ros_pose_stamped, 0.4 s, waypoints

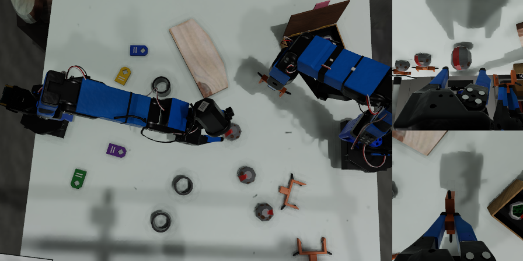R 114 -141 80, -1 -1 -100, 88 -47 -1, 11. L -3 -29 62, -3 -77 -64, 100 -4 0, 47. Camera -118 1 722, 16 2 -99, 12 -99 0
right_pose: {position: {x: 0.1138, y: -0.1411, z: 0.0800}, orientation: {x: 0.858, y: 0.514, z: -0.008, w: 0.000}}
right_gripper: {position: 0.0112}
left_pose: {position: {x: -0.0032, y: -0.0291, z: 0.0620}, orientation: {x: 0.653, y: 0.628, z: -0.303, w: 0.295}}
left_gripper: {position: 0.0466}

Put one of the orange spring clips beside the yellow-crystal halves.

right_pose: {position: {x: 0.0936, y: -0.1068, z: 0.0705}, orientation: {x: 0.767, y: 0.641, z: -0.006, w: -0.002}}
right_gripper: {position: 0.0000}
left_pose: {position: {x: -0.0014, y: 0.0579, z: 0.0685}, orientation: {x: 0.652, y: 0.626, z: -0.307, w: 0.297}}
left_gripper: {position: 0.0477}
